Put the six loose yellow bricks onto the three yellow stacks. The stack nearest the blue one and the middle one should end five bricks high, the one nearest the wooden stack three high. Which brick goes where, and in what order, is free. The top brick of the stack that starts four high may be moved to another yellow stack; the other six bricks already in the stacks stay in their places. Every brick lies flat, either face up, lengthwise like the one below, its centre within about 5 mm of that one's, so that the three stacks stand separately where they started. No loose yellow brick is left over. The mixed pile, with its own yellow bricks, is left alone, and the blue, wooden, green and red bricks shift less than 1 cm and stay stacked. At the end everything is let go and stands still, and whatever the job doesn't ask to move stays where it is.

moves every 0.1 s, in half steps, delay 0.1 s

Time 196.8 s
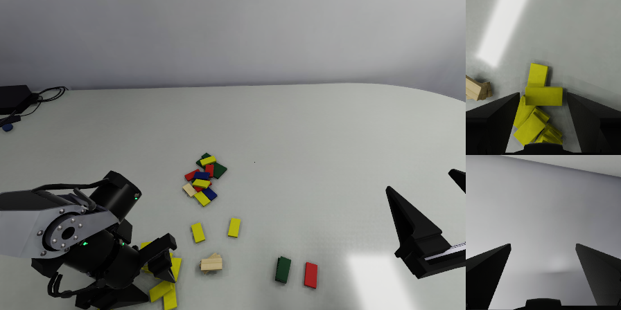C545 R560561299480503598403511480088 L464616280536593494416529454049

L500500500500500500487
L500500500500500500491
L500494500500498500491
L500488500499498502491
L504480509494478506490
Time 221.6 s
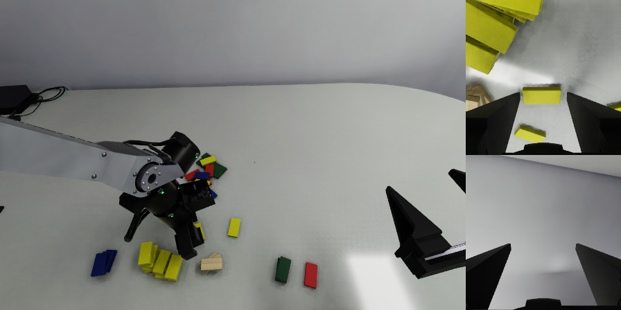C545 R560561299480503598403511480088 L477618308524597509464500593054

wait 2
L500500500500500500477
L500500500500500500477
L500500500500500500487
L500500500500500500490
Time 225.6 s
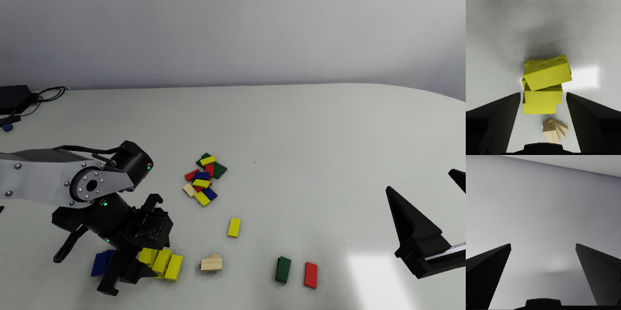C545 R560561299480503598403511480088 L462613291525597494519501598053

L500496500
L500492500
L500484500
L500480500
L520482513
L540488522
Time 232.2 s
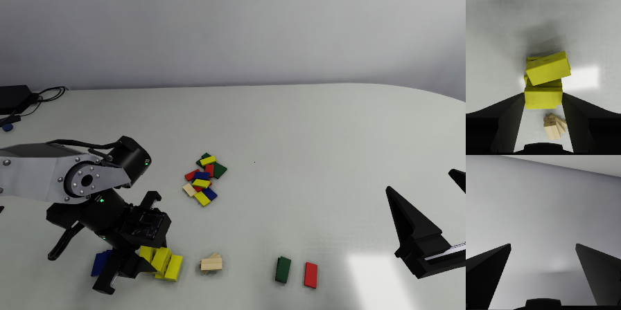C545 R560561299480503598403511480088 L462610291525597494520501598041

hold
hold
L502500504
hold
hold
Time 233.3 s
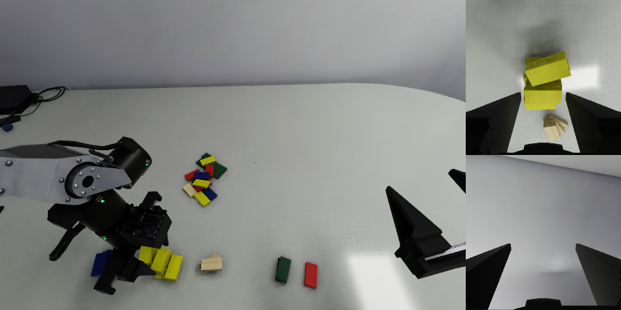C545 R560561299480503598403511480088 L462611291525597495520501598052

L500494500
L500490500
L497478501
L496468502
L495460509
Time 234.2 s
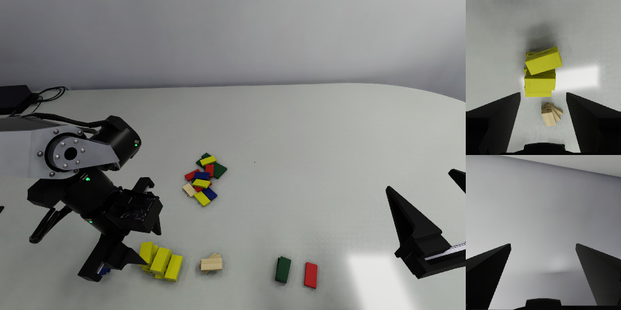C545 R560561299480503598403511480088 L460601293525597494520501598052

L485468517
L490480513
L492490509
L496496502
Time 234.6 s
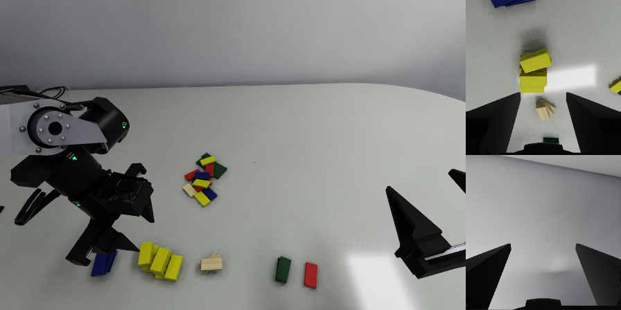C545 R560561299480503598403511480088 L458596296525597495520500598052

hold
hold
hold
hold
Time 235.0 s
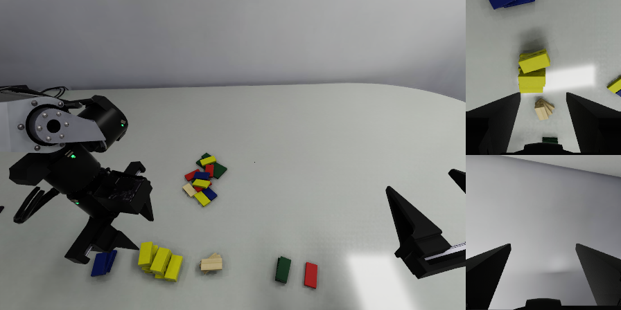C545 R560561299480503598403511480088 L457596296525597495519500598052

hold
hold
hold
hold
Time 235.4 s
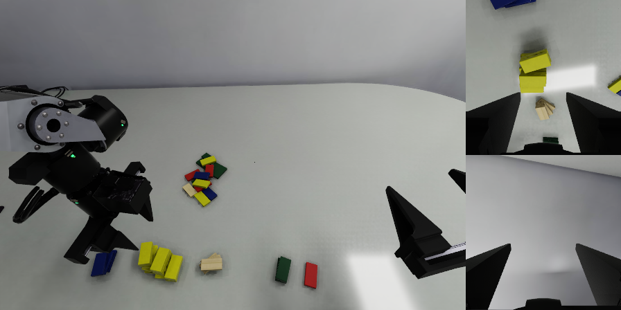C545 R560561299480503598403511480088 L457596296525597495520500598052

hold
hold
hold
hold
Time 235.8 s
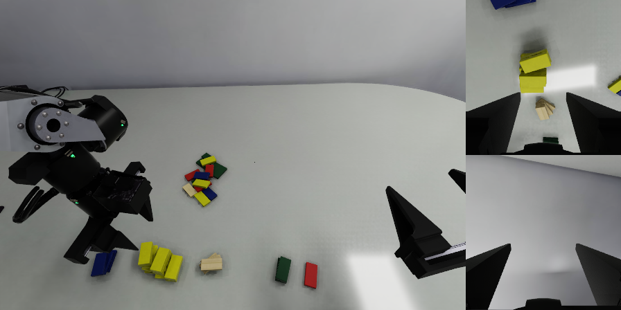C545 R560561299480503598403511480088 L457596296525597495520500598052

hold
hold
hold
hold
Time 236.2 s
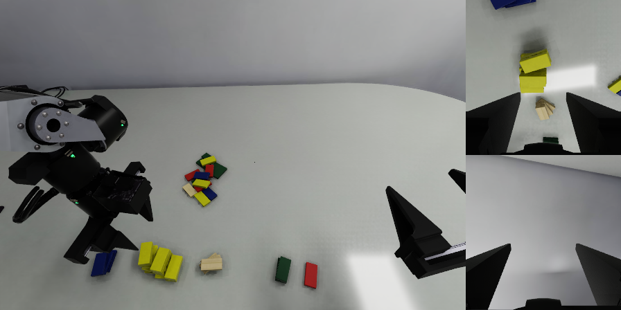C545 R560561299480503598403511480088 L457596296525597495520500598052

done
